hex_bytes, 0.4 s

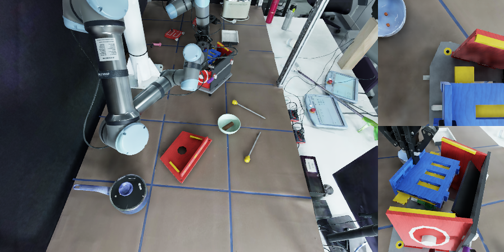R 101 768 932, 27 77 58, 93 -6 -35, 44. L 103 792 1168, 10 99 4, 75 -5 -65, 9. Camera 1024, 1 82 57, 100 -1 0

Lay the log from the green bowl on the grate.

7118C881080B76E81C8067E97FC9248118187E9FFF
